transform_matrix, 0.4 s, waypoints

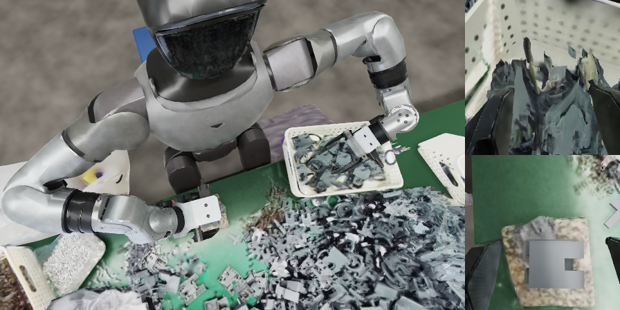R 165 -68 69, 3 57 -82, 100 -8 -2, 68. L 142 231 72, 12 -79 -60, -99 -17 3, 49. Camera 211 -34 668, -26 9 -96, 32 95 0
right matrix: 0.076 0.997 0.030 0.165 0.820 -0.080 0.567 -0.068 0.567 -0.018 -0.823 0.069; gripper: 0.068
left matrix: 0.127 -0.985 0.116 0.142 -0.585 -0.169 -0.793 0.231 0.801 0.033 -0.598 0.072; gripper: 0.049

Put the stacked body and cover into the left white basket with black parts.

left matrix: 0.306 -0.854 0.421 0.176 -0.488 -0.520 -0.701 0.294 0.818 0.010 -0.576 0.145
